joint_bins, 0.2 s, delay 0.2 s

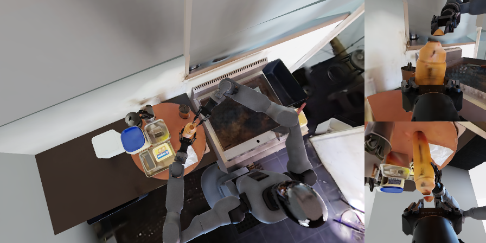R joints -134 -89 86 46 -77 0 79, 513 203 246, -38 81 -45, -91 -41 2, 30. L joints 63 7 -2 -114 -83 -13 15, 525 224 121, 74 -65 -17, -66 -75 0, 75. Camera 321 371 1345, 21 -9 -97, -40 -92 0

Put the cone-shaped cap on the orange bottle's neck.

127 128 130 129 126 129 126 0 128 128 128 128 128 128 128 88
